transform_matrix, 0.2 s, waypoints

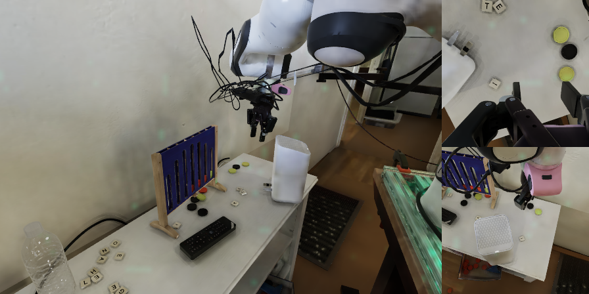R 500 -278 168, 8 7 -99, 80 -60 2, 49. Camera 336 571 515, 31 -85 -42, -94 -35 0
matrix: 0.600 0.797 0.076 0.500 0.793 -0.604 0.074 -0.278 0.105 0.015 -0.994 0.168; gripper: 0.049

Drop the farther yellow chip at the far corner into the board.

matrix: 0.713 0.664 0.224 0.507 0.633 -0.748 0.201 -0.296 0.301 -0.002 -0.954 0.146; gripper: 0.048
